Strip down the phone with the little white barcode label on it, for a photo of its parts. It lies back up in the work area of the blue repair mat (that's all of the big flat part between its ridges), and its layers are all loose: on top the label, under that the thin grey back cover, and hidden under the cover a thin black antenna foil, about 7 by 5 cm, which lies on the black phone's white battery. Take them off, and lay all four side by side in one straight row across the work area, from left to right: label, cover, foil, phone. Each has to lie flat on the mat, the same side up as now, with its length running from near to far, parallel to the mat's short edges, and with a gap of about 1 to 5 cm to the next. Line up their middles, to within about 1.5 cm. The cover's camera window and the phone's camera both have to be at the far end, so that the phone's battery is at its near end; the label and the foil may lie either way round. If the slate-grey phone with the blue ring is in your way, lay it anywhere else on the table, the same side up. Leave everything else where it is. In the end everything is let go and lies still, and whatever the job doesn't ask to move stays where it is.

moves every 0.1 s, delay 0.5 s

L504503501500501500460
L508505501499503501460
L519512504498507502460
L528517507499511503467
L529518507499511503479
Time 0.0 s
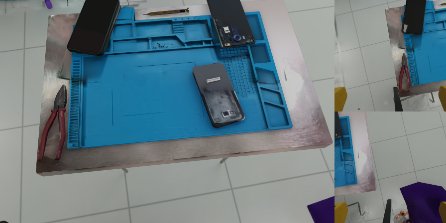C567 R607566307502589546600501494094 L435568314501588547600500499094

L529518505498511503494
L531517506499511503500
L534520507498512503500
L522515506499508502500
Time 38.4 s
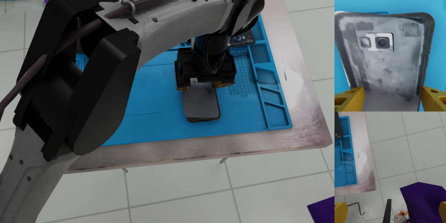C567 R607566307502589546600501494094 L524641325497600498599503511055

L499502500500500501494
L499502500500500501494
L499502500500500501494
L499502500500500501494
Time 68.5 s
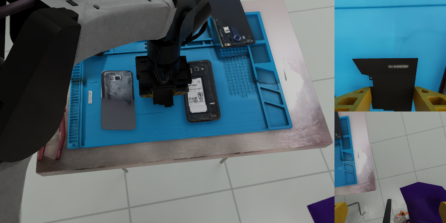C567 R607566307502589546600501494094 L503644322496600498599505512041

L502499498499500499514
L502499499499500499508
L502499499
L502500500
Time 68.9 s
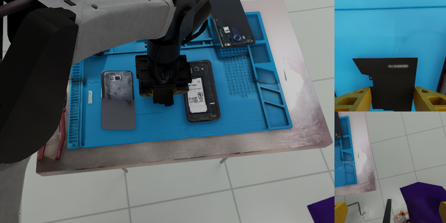C567 R607566307502589546600501494094 L503643323496600498599504512041

hold
hold
hold
L501495501501500499500
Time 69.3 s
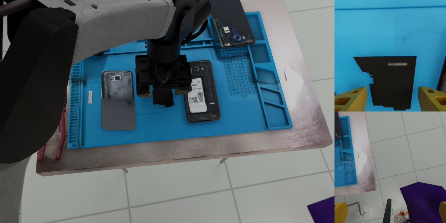C567 R607566307502589546600501494094 L504643323496600498599504512050

L502491502
L503483504504500497500
L504478506505500496500
L504471505504500497500
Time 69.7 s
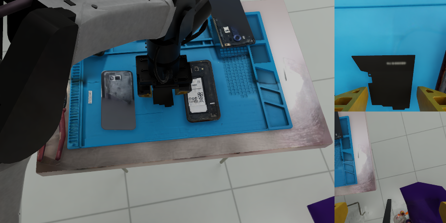C567 R607566307502589546600501494094 L504643322497600498599503512049

L502470503502500498500
L500455504
L498439506502500499500
L492431507502500499540
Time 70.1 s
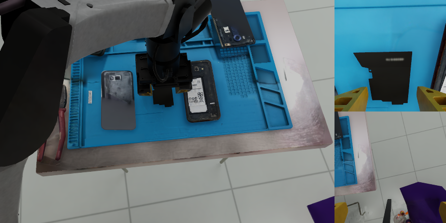C567 R607566307502589546600501494094 L504640323499600499599501512049

L485433510502500500540
L483457509501501500524
L487478510502501500506
L493493506
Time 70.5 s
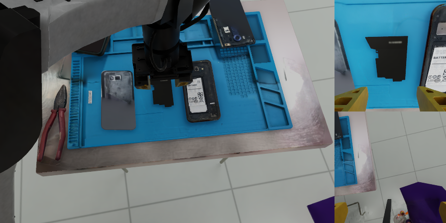C567 R607566307502589546600501494094 L503629321498600498599502512049

L497497505
L499497506
L499497506
L498498506
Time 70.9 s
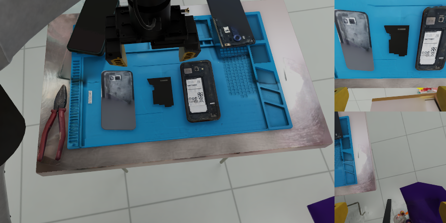C567 R607566307502589546600501494094 L499610322498600497599502513091

L498498505
L498499505
L498500504
L499501502
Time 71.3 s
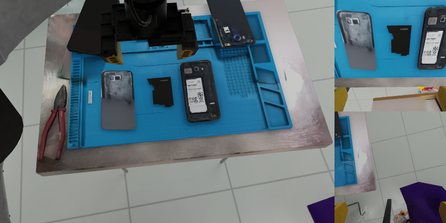C567 R607566307502589546600501494094 L498609322498600497599503513093

L499503501
L499503500
L500502500
L500502500
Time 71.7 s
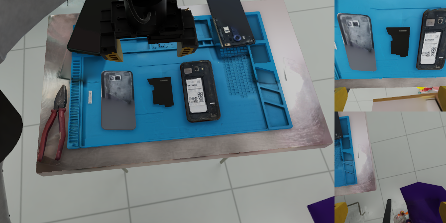C567 R607566307502589546600501494094 L498608323498600498599502512093

L500502500
L500502500
L500502500
L500502500
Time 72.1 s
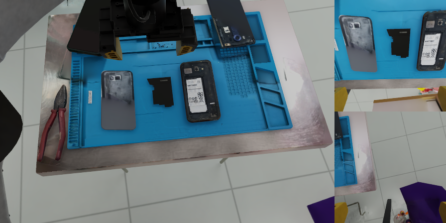C567 R607566307502589546600501494094 L498608323498600499599502512093

L500502500
L500502500
L500502500
L500502500
L500502500
L500502500
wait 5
